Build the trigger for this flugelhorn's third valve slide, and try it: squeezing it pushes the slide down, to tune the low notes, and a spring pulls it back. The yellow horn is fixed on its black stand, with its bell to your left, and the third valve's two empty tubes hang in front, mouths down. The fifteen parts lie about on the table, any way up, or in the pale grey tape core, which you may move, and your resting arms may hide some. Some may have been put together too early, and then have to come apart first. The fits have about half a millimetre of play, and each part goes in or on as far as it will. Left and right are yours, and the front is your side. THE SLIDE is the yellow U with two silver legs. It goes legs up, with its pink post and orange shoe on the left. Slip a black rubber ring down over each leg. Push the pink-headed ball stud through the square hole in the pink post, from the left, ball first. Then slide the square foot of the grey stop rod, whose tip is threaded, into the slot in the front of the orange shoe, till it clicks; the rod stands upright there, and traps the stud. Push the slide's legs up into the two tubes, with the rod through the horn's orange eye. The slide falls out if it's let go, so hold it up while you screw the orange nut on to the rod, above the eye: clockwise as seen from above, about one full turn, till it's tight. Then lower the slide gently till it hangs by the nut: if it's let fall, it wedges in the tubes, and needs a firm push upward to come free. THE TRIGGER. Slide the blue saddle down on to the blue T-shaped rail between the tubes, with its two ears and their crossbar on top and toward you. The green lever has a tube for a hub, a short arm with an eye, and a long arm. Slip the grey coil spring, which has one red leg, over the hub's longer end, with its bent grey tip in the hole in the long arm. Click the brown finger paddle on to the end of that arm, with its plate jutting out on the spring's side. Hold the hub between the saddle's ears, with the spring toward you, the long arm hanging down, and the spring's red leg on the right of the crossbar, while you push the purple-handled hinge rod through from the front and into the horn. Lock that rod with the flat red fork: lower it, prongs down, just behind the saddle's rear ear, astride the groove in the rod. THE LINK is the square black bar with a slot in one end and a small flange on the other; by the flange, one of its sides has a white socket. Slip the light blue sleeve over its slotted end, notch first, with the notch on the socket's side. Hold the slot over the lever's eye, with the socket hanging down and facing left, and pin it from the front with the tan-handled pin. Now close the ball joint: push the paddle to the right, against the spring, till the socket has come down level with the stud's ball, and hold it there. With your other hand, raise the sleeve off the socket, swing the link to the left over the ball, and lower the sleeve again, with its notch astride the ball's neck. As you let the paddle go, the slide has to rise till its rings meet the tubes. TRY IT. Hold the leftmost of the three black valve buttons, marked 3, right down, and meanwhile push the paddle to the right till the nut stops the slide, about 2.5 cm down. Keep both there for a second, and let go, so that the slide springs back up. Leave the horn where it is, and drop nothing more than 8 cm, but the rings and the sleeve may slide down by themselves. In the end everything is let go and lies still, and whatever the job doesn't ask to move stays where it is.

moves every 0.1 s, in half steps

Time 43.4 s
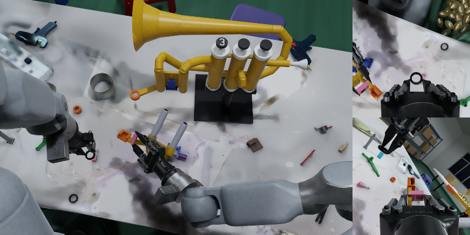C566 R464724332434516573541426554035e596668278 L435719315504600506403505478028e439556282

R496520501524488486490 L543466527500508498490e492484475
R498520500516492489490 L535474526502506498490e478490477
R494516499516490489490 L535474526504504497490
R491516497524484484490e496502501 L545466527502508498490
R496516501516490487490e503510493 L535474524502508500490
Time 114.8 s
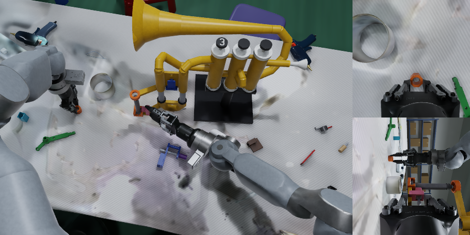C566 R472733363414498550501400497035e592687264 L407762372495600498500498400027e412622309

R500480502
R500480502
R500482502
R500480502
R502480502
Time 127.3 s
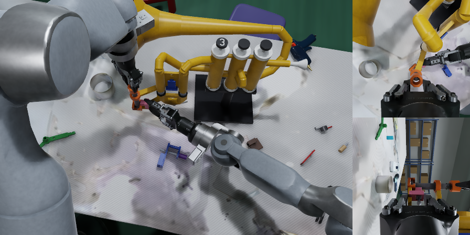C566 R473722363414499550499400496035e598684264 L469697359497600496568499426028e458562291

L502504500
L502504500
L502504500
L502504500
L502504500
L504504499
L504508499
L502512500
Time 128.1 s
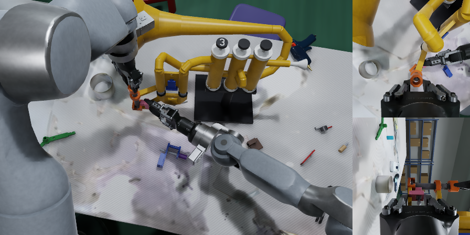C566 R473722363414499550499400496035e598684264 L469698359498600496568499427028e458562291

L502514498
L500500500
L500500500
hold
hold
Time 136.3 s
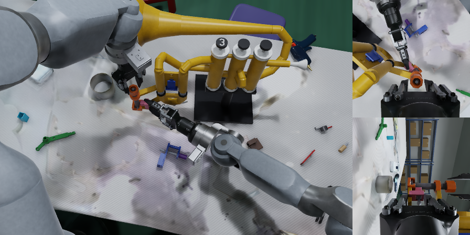C566 R473722363414499550499400496035e598684264 L467701357495600503427499432038e439566294

L497498505500442500500
L496500503500412500500
L494500501500406502500e485510505
L494500501500404502500e475512506
L504500499500404498500
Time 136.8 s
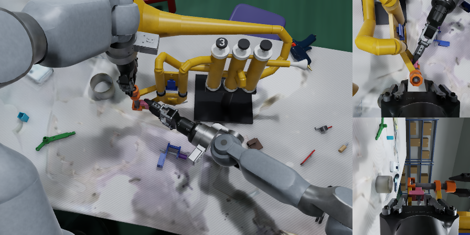C566 R473722363414499550499400496035e598684264 L468701358494600499500499400038e438567295

L502498502502406500500
L501498504502406500500
L500500500500406498500e574474491
L498500500500446500463e578472493
L487496508503480506463e544484494
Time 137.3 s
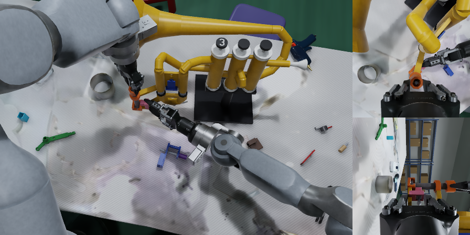C566 R473722363414499550499400496035e598684264 L470701359498600496562498422028e444566294

L492498501500496502473
L494498501500500502473
L494498501500500502473
L494498501500542502490
L494498501500584502490
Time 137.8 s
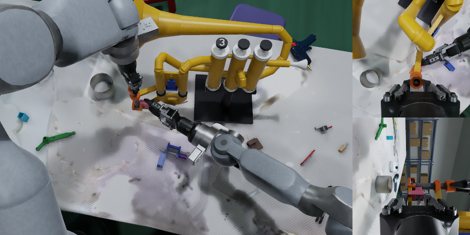C566 R473721363414498550499400496035e598684264 L469701359496600497545499411029e445565294

L498500500498594502490
L500500500500500500490
L500500500500500500471
L498500498498526500471
L500500498500512500472
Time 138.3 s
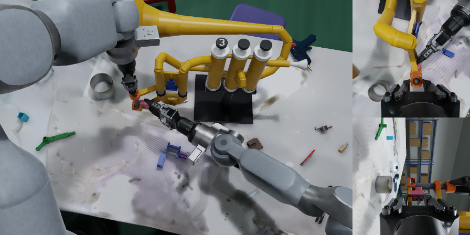C566 R473721363414498550499400496035e598684264 L469701358495600498520499402030e444565294

hold
hold
hold
hold
L500500500498500500514
L500500500498500500510
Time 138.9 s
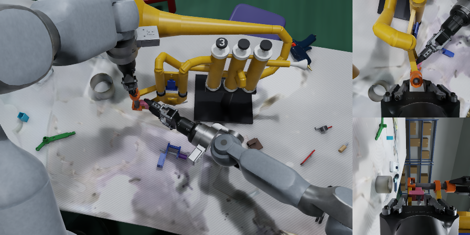C566 R473721363414498550499400496035e598684264 L468701358495600498520499402034e444565294

L500500500500500500507
hold
hold
hold
L500500502500488500500
L500500500500500500500
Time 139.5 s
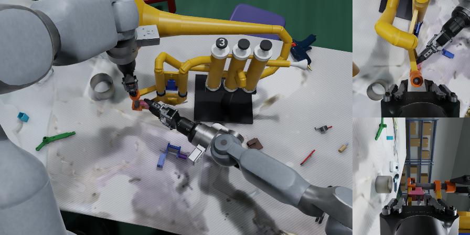C566 R473721363414498550499400496035e598684264 L468701358495600498522499402038e444565294

L500500500500500500500
hold
hold
hold
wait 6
L502500500500488500500
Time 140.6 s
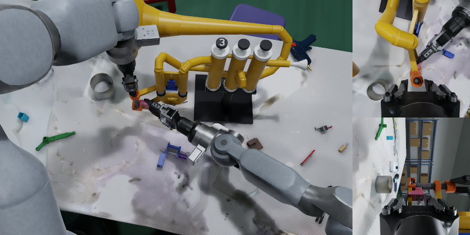C566 R473721363414498550499400496035e598684264 L469701358495600497525499403038e445565294

L502500502500476500500
L502500502500446500500
L502500502502420500500
L500500500500412500500e585484489
L494500499500412502500e665482481
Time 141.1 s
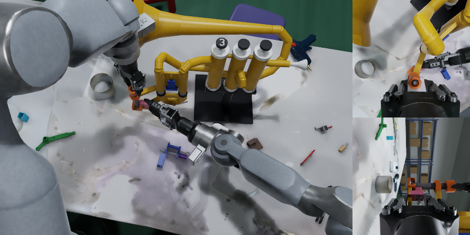C566 R473721363414499550499400496035e598684264 L471701359499600495576497435038e451564293

L489498504501448504462e619492485
L486500500501480504462e548500494
L495502497500496500472
L495502497498500500472
L495502497498500500472
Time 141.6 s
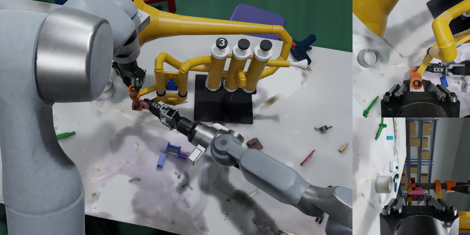C566 R473721363414499550499400496035e598684264 L470700360499600496585498447029e465563292

L495502497498542502490
L495502497498582502490
L500500500500500500490
L500500500500500500490
L498500498500528502490
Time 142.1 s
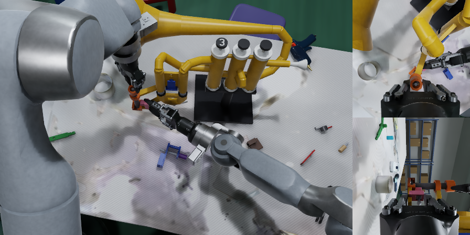C566 R473722363414499550499400496035e598684264 L471700360497600496567499425028e462563292

L500500498500510500490
hold
Le510502500
Le510502500
hold
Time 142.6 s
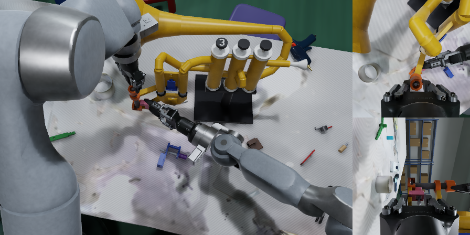C566 R473722363414499550499400496035e598684264 L471700360497600497565499424028e462563292

hold
hold
L498500498498500500514
L498500498498500500513
L498500500500500500511
L503500504
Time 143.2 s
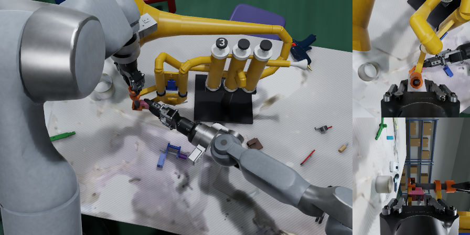C566 R473722363414499550499400496035e598684264 L470700359497600496565499424039e462563292

hold
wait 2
L498500498500510500500
L493500495498518498500
L491500493498518498500e468500504
L493500497498524500500e460500505
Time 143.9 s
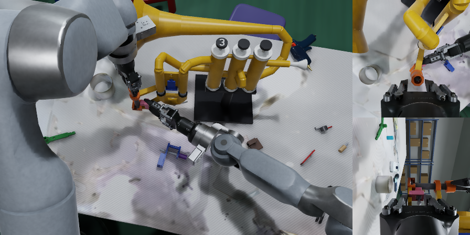C566 R473722363414499550499400496035e598684264 L468700359496600495555498416039e459563292

L504500499500532498500
L510500500499534496500
L502500500500534498500
L502500500500534500500e458504503
L502500500500534500500e446506505
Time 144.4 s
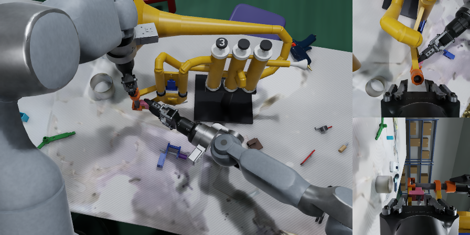C566 R473722363414499550499400496035e598684264 L467701358495600497529498404039e453564293

L508500499499532496500
L508498499500534498500
L504498497500534500500
L504500497500534498500e460508503
L504500497500534498500e452512506
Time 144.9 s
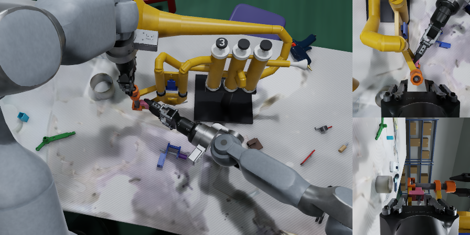C566 R473722363414499550499400496035e598684264 L467700358494600498494498400039e447565294

L506500497500534498500
L508500497498536500500
L504500497498534500500e480508503
L502500502500520498461e478506502
L504500499499504496461
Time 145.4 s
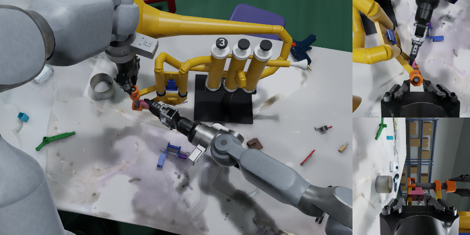C566 R473722363414499550499400496035e598684264 L468700357495600499470497405028e442566294

L500500500500500500473
L500500500500500500473
L500500500500500500473
L500502500500486500490
L500502500500472500490
L500504500500468500490
L500504500500468500490e483508505
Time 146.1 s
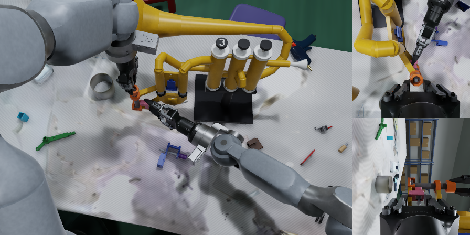C566 R473722363414499550499400496035e598684264 L468700358495600498486498401028e442566294

L498506500500468500490e479510506
L500506500500470500490
L500506500500470500490
L500506498500468500490
L500508498500468500490
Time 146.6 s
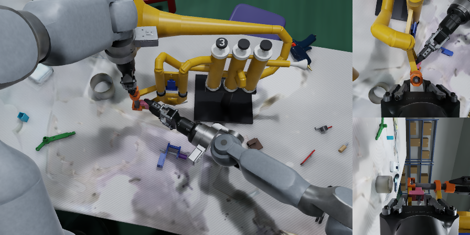C566 R473722363414499550499400496035e598684264 L468701358496600497518498402028e439567295

L500506498500470500490
L500506498498482500490e516498501
L500506498e518496501
L498506498
L498506498
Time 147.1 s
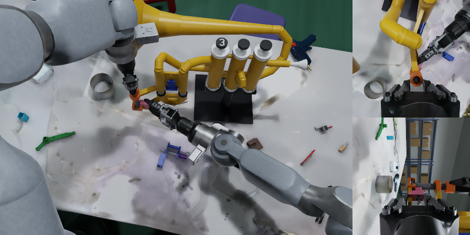C566 R473722363414499550499400496035e598684264 L469701358496600496529497404027e441567295

L500506498
L500506498
L498506498
L500506498
L500506498500522500490
L498506500500542500490
L500504498500546500490
L500504498500546500490
L500504498500546500490
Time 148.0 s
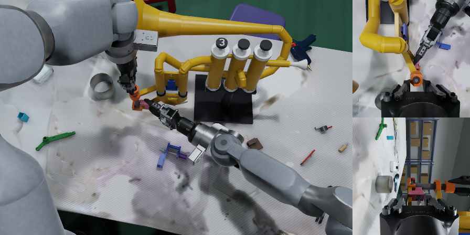C566 R473722363414499550499400496035e598684264 L468701358496600498493498400027e441567295

L500504498500546500490
L500504498500550502490e480508503
L500504498500554502490e476510504
L502504500500564498490
L502504498498572498490
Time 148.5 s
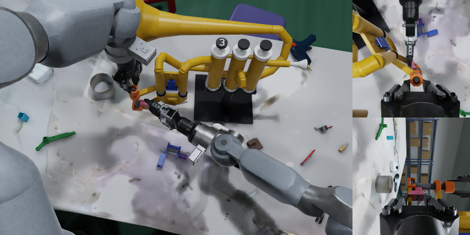C566 R473722363414499550499400496035e598684264 L467701358495600501442498418027e437568295

L500502500500580500490
L502502500500588500490
L504502499500594500490e454520504
L504500499500598498490e434532505
L504500499500556498490
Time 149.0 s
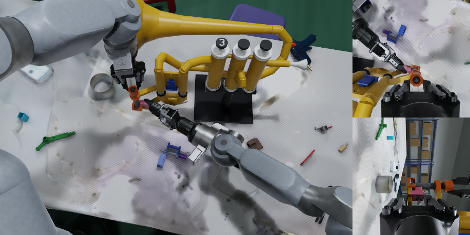C566 R473722363414499550499400496035e598684264 L466702359497600505401498485028e430571296

L504500497500512498490
hold
hold
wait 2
L500500500500500500514
L500500502500500500512
